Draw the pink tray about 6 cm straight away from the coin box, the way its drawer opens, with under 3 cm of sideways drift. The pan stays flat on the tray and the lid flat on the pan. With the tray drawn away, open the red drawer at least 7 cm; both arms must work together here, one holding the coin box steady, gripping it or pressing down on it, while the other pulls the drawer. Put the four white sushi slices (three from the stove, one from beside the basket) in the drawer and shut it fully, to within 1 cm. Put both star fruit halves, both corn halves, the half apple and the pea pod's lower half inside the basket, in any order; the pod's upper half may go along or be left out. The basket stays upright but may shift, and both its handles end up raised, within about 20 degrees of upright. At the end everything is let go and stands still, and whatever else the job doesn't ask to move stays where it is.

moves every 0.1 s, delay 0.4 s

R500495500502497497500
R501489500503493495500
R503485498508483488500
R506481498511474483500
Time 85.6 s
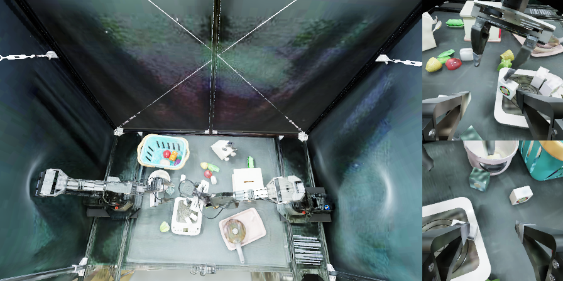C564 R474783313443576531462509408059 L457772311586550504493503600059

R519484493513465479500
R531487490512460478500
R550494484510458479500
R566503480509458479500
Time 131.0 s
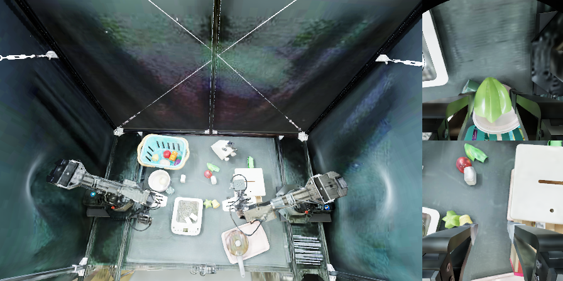C564 R524762306486586548401493485037 L431770311492599513600508500042

R435514528506503504500 L497489580498451502490
R442516526505503504500 L499496581498454502490
R458512520503502503500 L500516572498456503490
R472507513502501503500 L500532563498458503490
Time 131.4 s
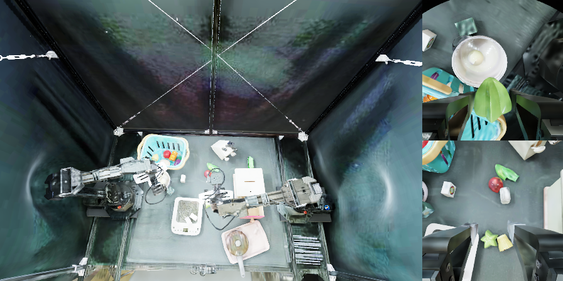C564 R498761315486583554401491489037 L427761337484599505577510563042

R485500506502500503500 L500551541499469503490
R493496501 L499563524499478502490
R496494500 L499558510500488501490
R497493499 L498550504500493500490
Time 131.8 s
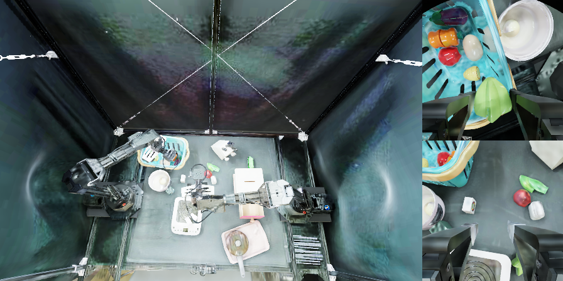C564 R482768323487580558401489492037 L426766361479597491530515594042

R498493498 L498535502500496500490
R498493499 L498524502
R498494498 L498512502
R498494499 L499506502
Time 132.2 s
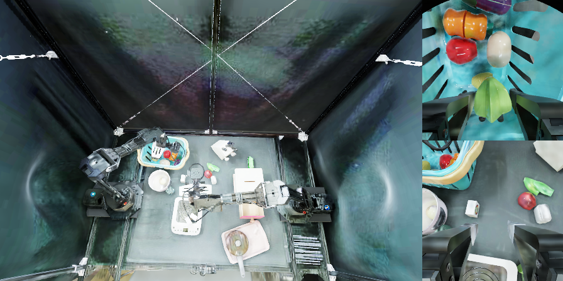C564 R481768324487579559401489492037 L426786366479597487511515598042

R499495499 L499502502500499500516
R500497498 L499501502500499500516
R500496499 L498500502500499500513
R500496499 L499500502
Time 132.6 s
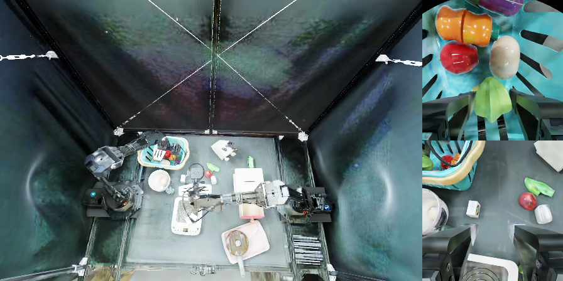C564 R480768324486579560401489492037 L426792366479597487510515598042

R500497499 L499500502
hold
hold
hold
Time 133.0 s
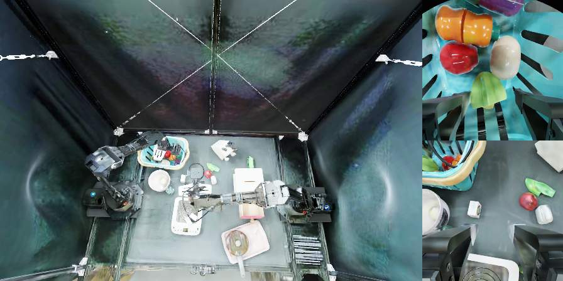C564 R480767324485579559401488492037 L426792366479597487510516598057

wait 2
R495501503
R491501507
R480511514502500500500
R471522522503501499500
R468541529503502499500
R469556531503502499500
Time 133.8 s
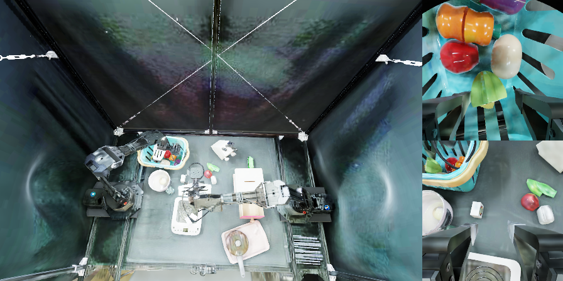C564 R478765324483579559401485491037 L425792367479597487509516598057

R476564528502502499500
R484566524
R491557519502501499500
R496549516
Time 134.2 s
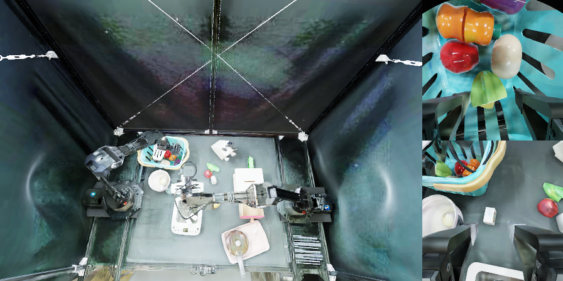C564 R467774330483577562402485491037 L425792367479597487509516598057

R499536513
R501529511500502499500
R503520509500502498496
R504514508
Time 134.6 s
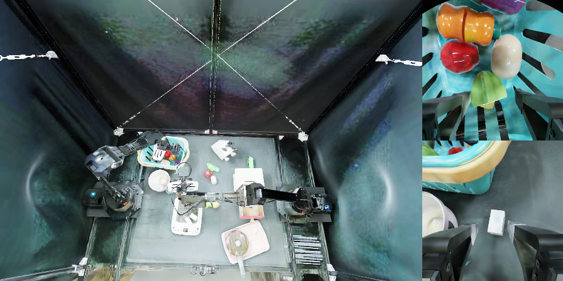C564 R462792336483575564402485491037 L425792367479597487509516598057

R503508507
R503508507
R503508506
R503508506
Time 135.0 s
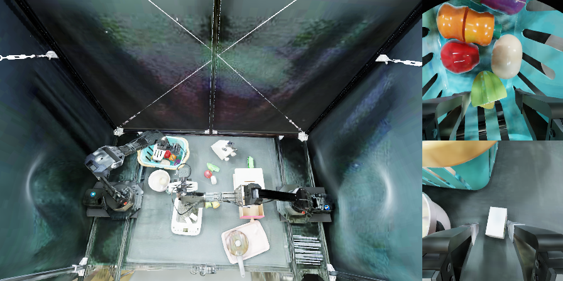C564 R462798337483575564401485491034 L426792367479597487509516598057

R503506506500502499494
R502505503500501500494
R500502501
hold
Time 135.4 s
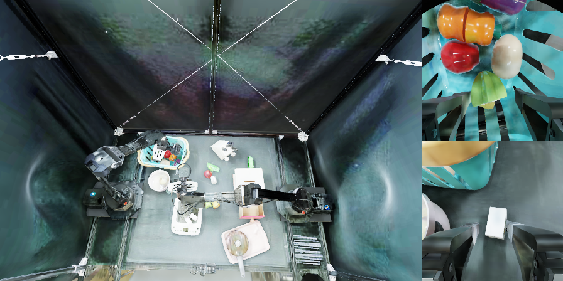C564 R462799337484575564401486492034 L426792367479597487509516598057

R502501500
hold
R501499500500500500471
R500499500500500500471
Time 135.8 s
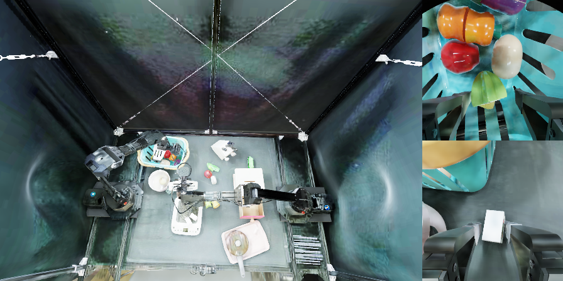C564 R462799338484575564401485493029 L426792367479597487509516598057

R500498500500500500479
R500499500500500500479
R500498500500500500479
R499498500
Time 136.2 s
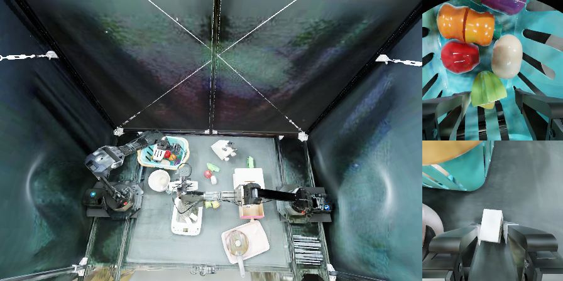C564 R463800338485575564401486493022 L426792367479597487509516598057

hold
hold
R499498500
hold
hold
R499498500
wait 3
R501492499499499500490
R503486498499498499490
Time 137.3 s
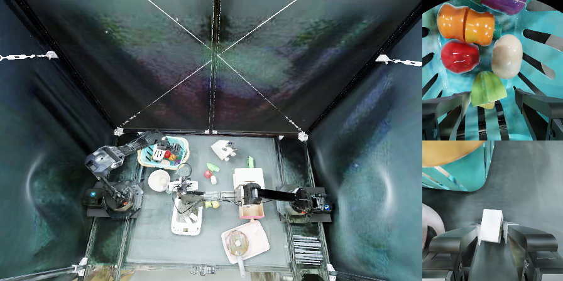C564 R462800338485575564401486493022 L426792367479597487509516598057

R516472494496490493490 L501493500
R529462490494482487490 L502485501
R543455487490472482490 L509465503
R553455484487465478490 L516448503501499498500
R561457483486460479490 L537444495501486496500
R565459480485458480490 L554446487502474495500
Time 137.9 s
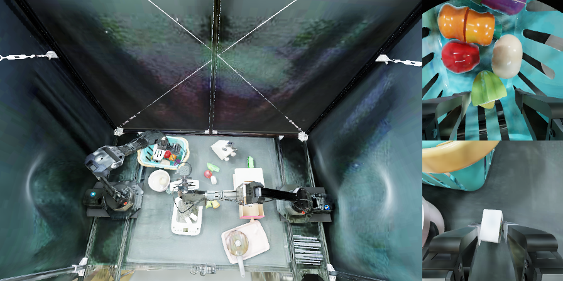C564 R467792336484579559402494482022 L426791367478597486509516598057

R568464476485455483490 L569458478499463496500
R569469473485454484490 L576468473496458496500
R571477469485453488490 L579481471492453500500
R573484467485453490490 L580486471489451503500
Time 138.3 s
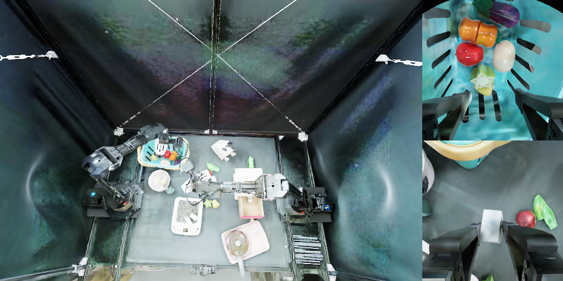C564 R486775331483591538425513435022 L436773367483597485491514599057

R573495462485453493490 L578495470486451507500
R573504459486453494490 L578500470484451509500
R570514456486451496490 L575513471484453513500
R568521455485450497490 L572523472483456515500
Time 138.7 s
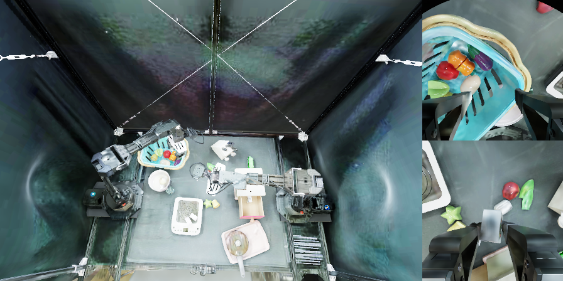C564 R511763322482598513480509402022 L462765359495596472435518574057

R561529457485451499490 L554538478487470512500
R555533460484451500490 L538547485491481508500
R543536465483451502490 L522539491496491503500
R536538470482452503490 L512528495499496501500
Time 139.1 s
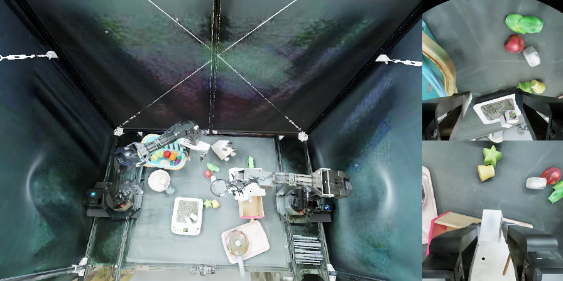C564 R535762308485598489544497410022 L488770350502589455402511516057

R527545474481455504490 L505513496
R522552476480457504490 L502506495
R516554480483469502490 L501501494
R512553483487481499490 L500500494
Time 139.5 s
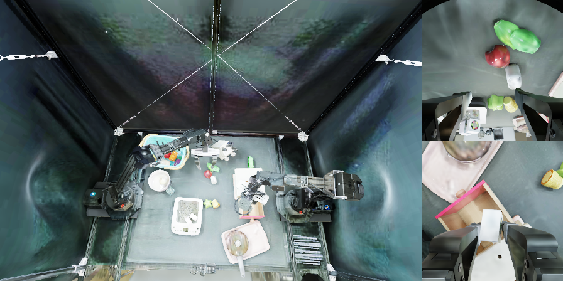C564 R551771297493594467591492459022 L497784347504586449400504499057

R510542487492491497490 L500499494
R510533489495497495490 L500499494
R509521491497500495490 L501498494
R510514492497501494490 L501498497
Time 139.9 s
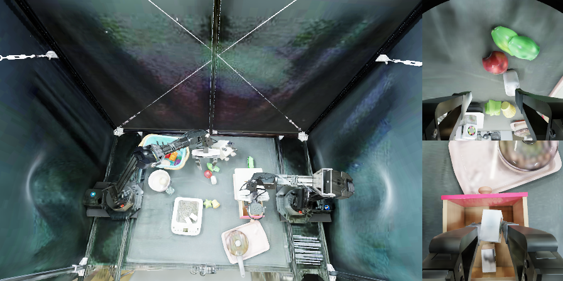C564 R554786292505587452600498506022 L498786347505586449400504498057

R509510492497500495490 L500498500
R509510492497500495490 L500497500
R509510493497500495490 L500497500
R509509493497501495490 L501497501
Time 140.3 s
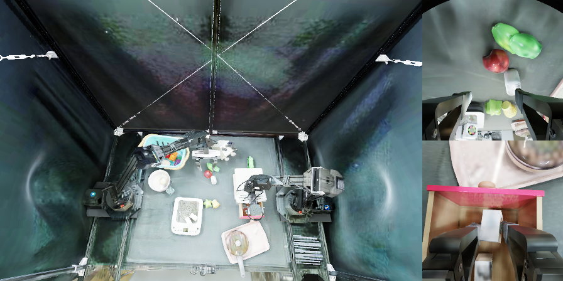C564 R554792291506587450600498509022 L498786346504586449400503499057

R507506494498500496490 L501497501
R505503496 L500497500
R503502498499500499514 L500497501
R502501499500500499509 L500498501
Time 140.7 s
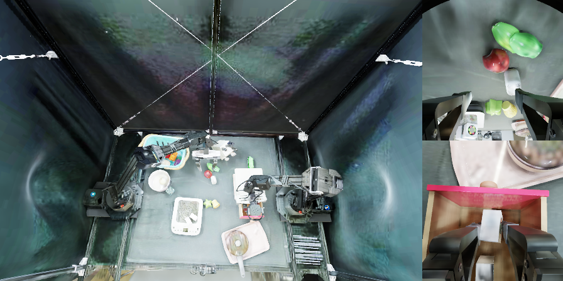C564 R556794290507586449600496508022 L498787346503586449400503499057

R501500500500500500506 L500498501
hold
hold
hold
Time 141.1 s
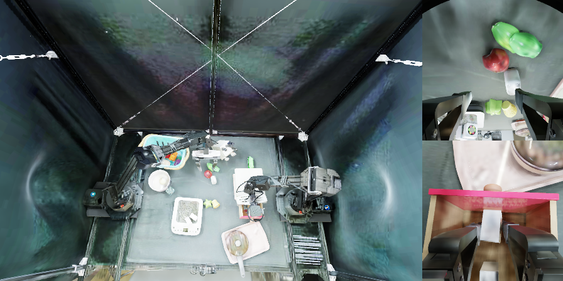C564 R557794289509585448599495509030 L498786346504586449400503499057

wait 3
L502508500
L503517500
L504534499
L503549497
L501550496497500503500
L500542495497501503500
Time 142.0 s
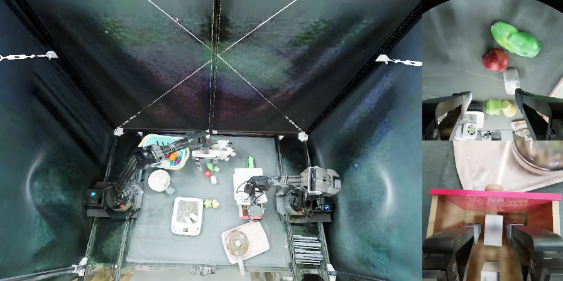C564 R557795289509585448599495509030 L499786346505586450400505498057

L498529495498501503500
L497519496
L497514495
L496513495
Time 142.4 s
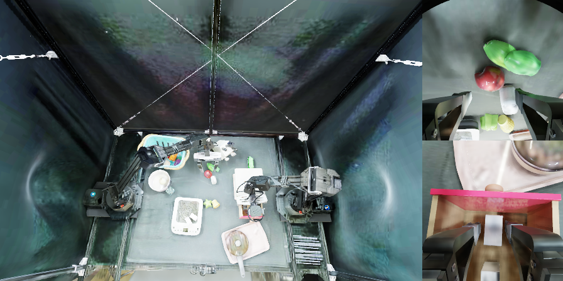C564 R557794289509585448599495509030 L500798347506586450400506498057

L496514496498501502500
L496514496498501502460
L497509496499500502460
L498505497499500501460
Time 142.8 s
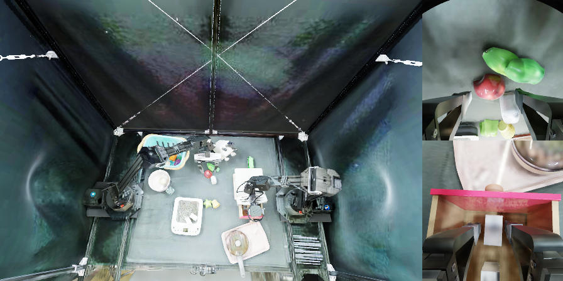C564 R557794289509585448599495509030 L501799347506586450400506498057

L498505497499500501460
L498505498499500501460
L498505498500500501460
L498505498
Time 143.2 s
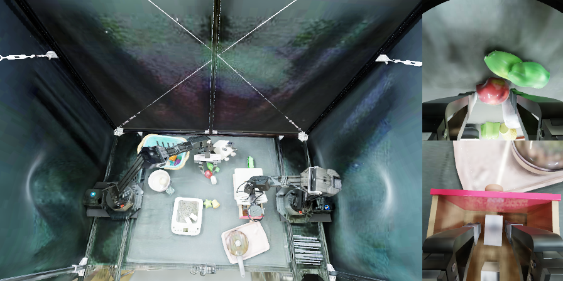C564 R557794289509585448599495509030 L500801346505586449400505498043

L498505498
L498504498
L498505497
L498505497
L498505498
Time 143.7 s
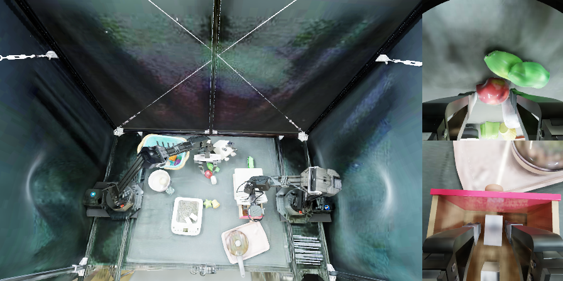C564 R557794289509585448599495509030 L500801346506586449400505498043

L498504498
L499504498
L498505498
L498504497
L498505497
L496499499503504500490
L494493500506507499490
L485476504510509497490
L478460509512509496490
L471441516512506495490
L465432518511504496490
L459430522509501497490
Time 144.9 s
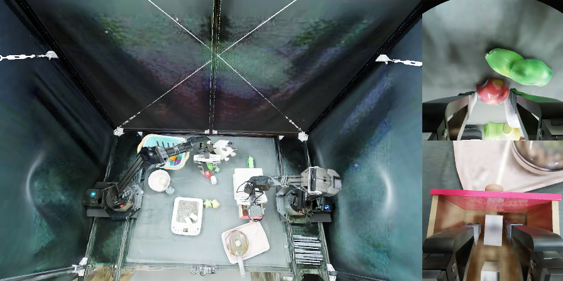C564 R557794289509585448599495509030 L497800345503588452400505505043

L455432524508499498490
L450436523508498498490
L446439522509498498490
L438453520510498499490
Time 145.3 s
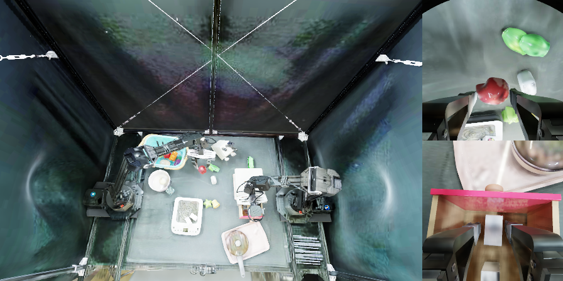C564 R557794289509585448599495509030 L488780349504593463401509513043

L430466520511497500490
L428493516512498501490
L427515513513498503490
L433536509512499504490
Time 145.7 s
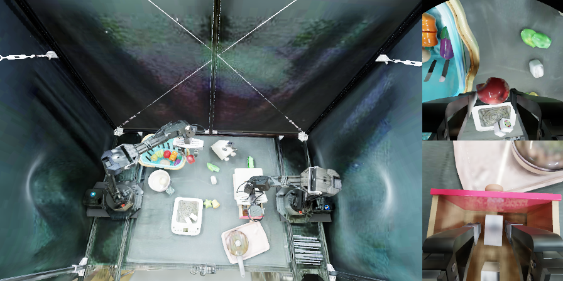C564 R557794289509585448599495509030 L470759356506596472401510513043

L438546506511499504490
L446555504510498505490
L451557504509498505490
L466552503506499504490
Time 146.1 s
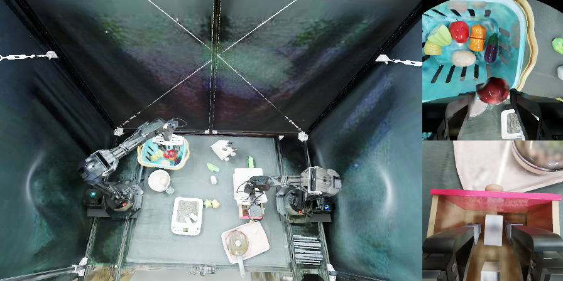C564 R557794289509585448599495509030 L446761360505599486401507514043

L477546503503499503490
L488535503
L492529503
L495518502
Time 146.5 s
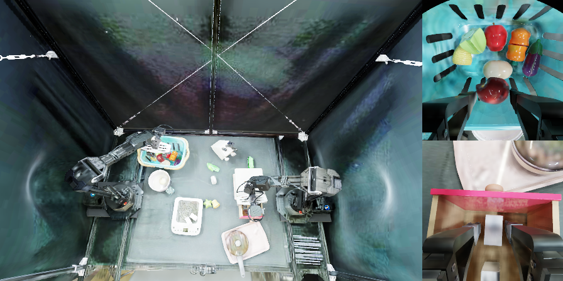C564 R557794289509585448599495509030 L430779360500600496401501513043

L496511502
L495507502499499502515
L495505502499499502515
L496505502499499502513
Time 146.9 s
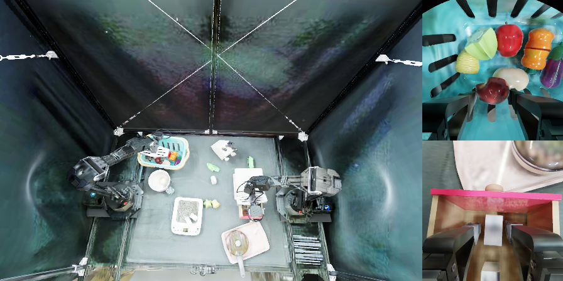C564 R557794289509585448599495509030 L428788360500600498401500513043

L496505501
L497503501
L498502501
hold
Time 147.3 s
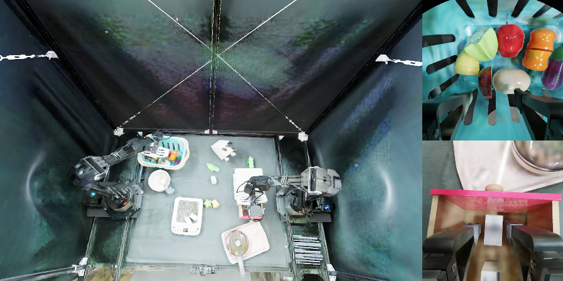C564 R557794289509585448599495509030 L427789360500600498401500513056

hold
hold
hold
R500493501500501499500
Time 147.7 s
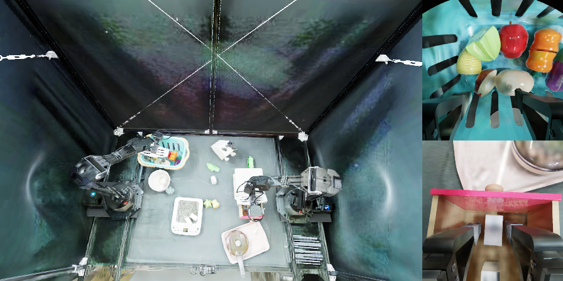C564 R557794289509585448599495509030 L427790361498600497401499513056

R499485503501503499500
R495467506505514497500
R490453511509524495500
R479447511512537494500
R470449511515545493500
R453450507514547495500
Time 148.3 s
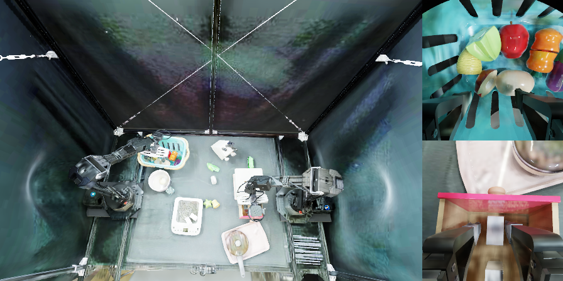C564 R557790290509586449600491502030 L427790361498600497401499513056

R440450505513545497500
R428458502510543499500
R422465499509542500500
R419484493508543503500
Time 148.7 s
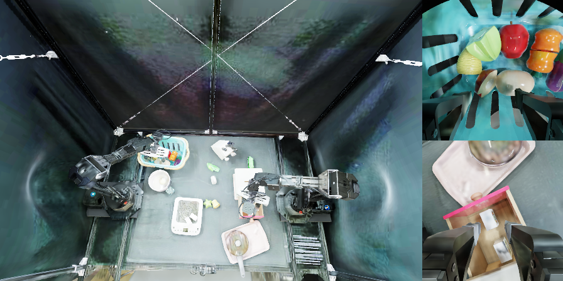C564 R548773294494593463584484447030 L427790361498600497401499513056

R417497488508546505500
R425510484506542508500
R434517483505538510500
R452514487504526510500
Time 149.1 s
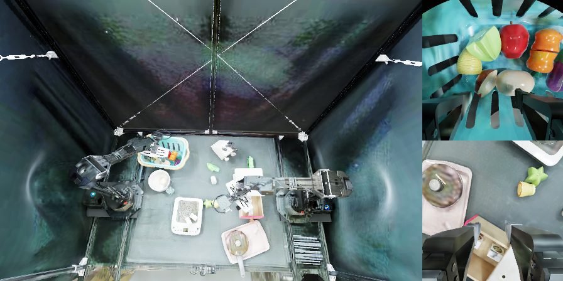C564 R524762294482597481540490409030 L427790361498600497401499513056

R465508491503517509500
R479500496501508507500
R487494497501502505500
R491491499500500504500
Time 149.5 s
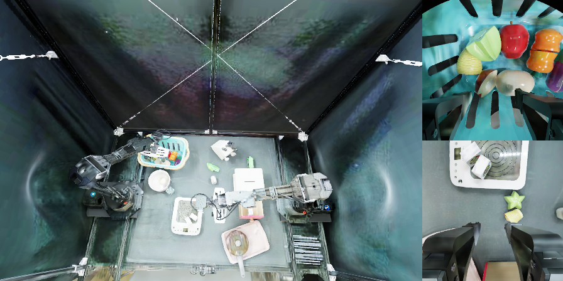C564 R502769288472596499491496400030 L427790361498600497401499513056

R492491498500500504500
R493492498500500503500
R493491499500500503500
R494493499
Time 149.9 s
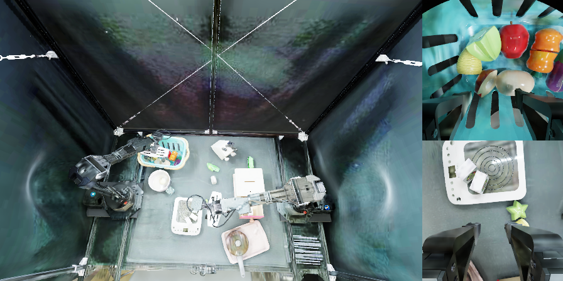C564 R499771288469595502484497401030 L427790361498600497401499513056

R497496499
R498498499
R499498499
hold
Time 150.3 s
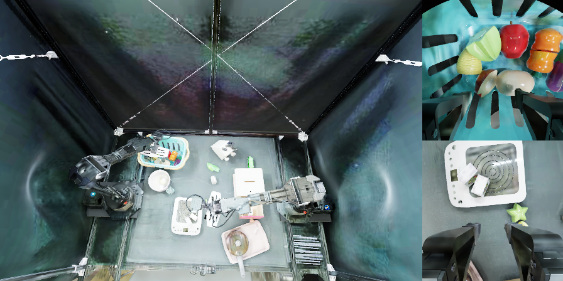C564 R498770287467594502484497401030 L427790361498600497401499513056

hold
hold
R499501494500502501500
R497503489500504502500
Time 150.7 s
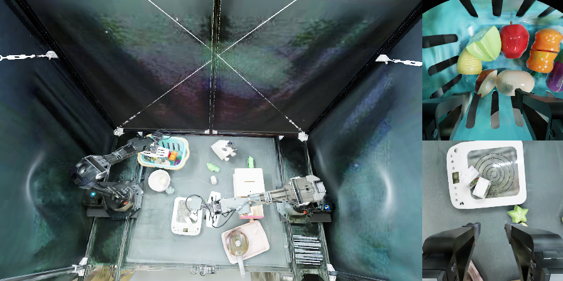C564 R497769287466594502485496401030 L427790361498600497401499513056

R489511480500509504500
R483518474500514506500
R476532483500518507500
R472542495500520507500
R474541507500517506500
R478535511500513505500
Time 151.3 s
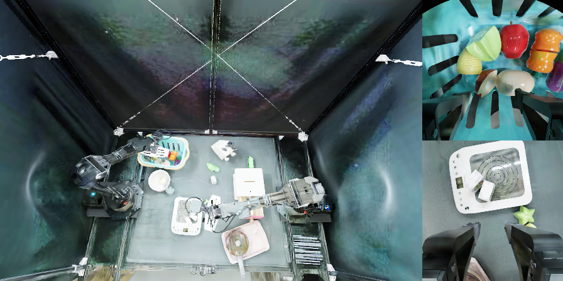C564 R494772281463593505472494404030 L427790361498600497401499513056

R484525510500508503500
R488518510501505502500
R493509509
R497503507
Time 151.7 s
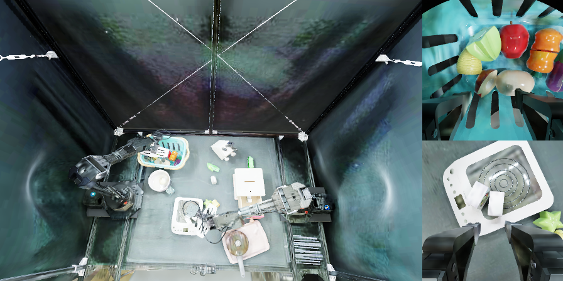C564 R485786280458590513452490413030 L427790361498600497401499513056

R499500506
R499500506
R499500506
R499500506
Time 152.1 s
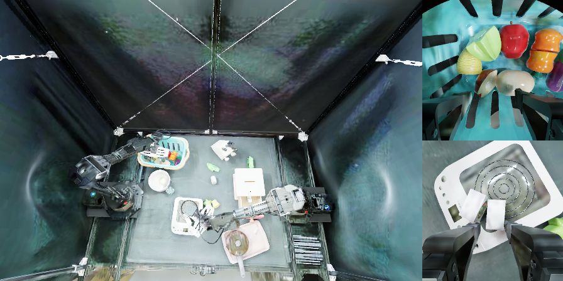C564 R483790281457589515449490414030 L427790361498600497401499513056

R500500505
R500500504
hold
hold
R500500500500499500470
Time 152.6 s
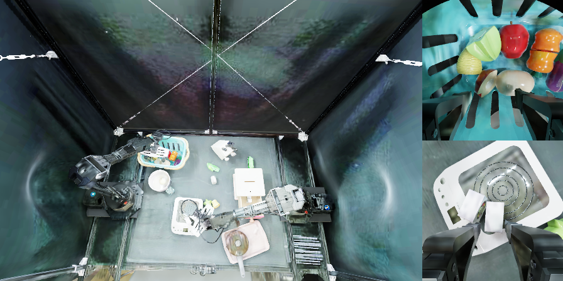C564 R482790282457589515449490415030 L427790361498600497401499513056

R500500500500499500470
R501500499500500500479
R501500500500500499480
R501500500500500499480
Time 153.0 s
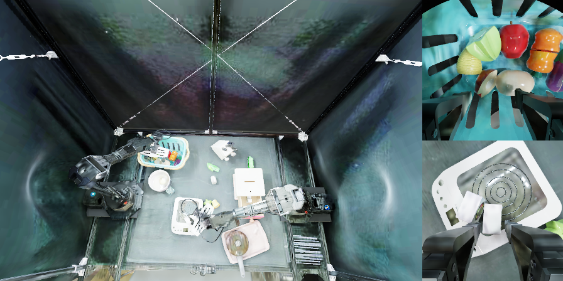C564 R482790282457589515449490415021 L427790361498600497401499513056

hold
hold
hold
hold
R504494499499499500490
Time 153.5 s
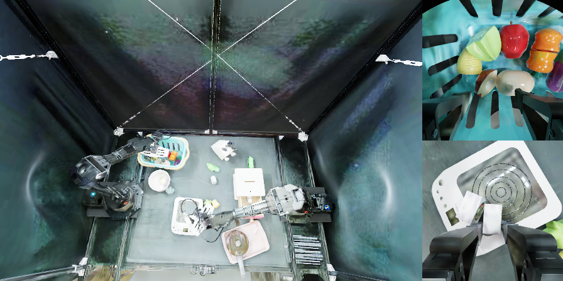C564 R482790282457589515449490415021 L427790361498600497401499513056

R508487498
R527476501500495498490
R544467504501491496490
R561464509502486494490
R571465513502484492490
R576468516501484491490
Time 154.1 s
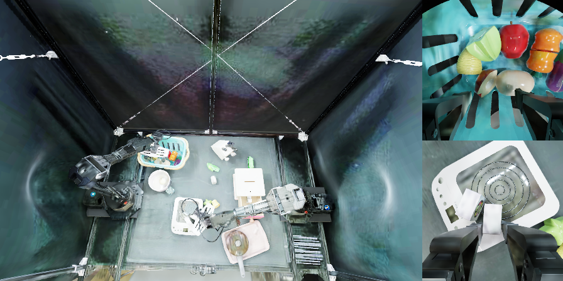C564 R486788282459590514451491414021 L427790361498600497401499513056

R577470518501485491490
R578472517500485491490
R579474516500484491490
R578479517500484491490
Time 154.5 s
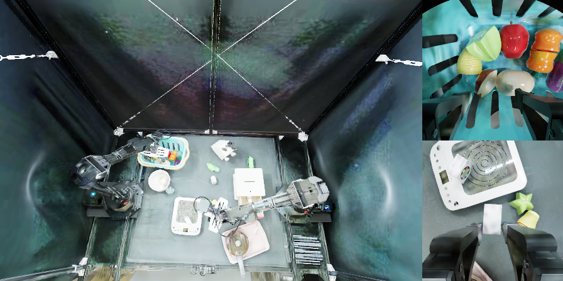C564 R508775286464593509469497405021 L427790361498600497401499513056

R577484516499484490490
R563504513499488491490
R548522511499491493490
R524549506499495494490
